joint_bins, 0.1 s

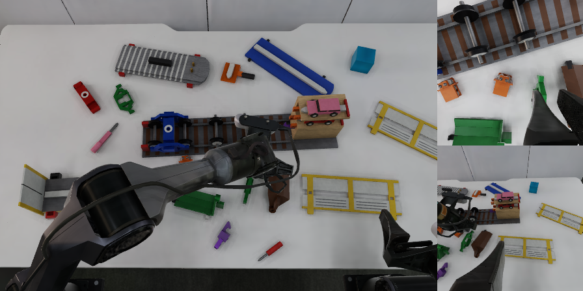R joints 0 2 -28 -1 62 0, 113 -308 289, 84 3 -55, 2 -100 -2, 99. L joints -59 128 -90 16 46 -56, 278 -72 77, 25 -5 -97, -23 -97 0, 24. Camera 11 5 845, 38 0 -92, -2 -100 -1

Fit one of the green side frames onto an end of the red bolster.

128 128 128 128 128 128 255 128 128 129 128 127 128 58
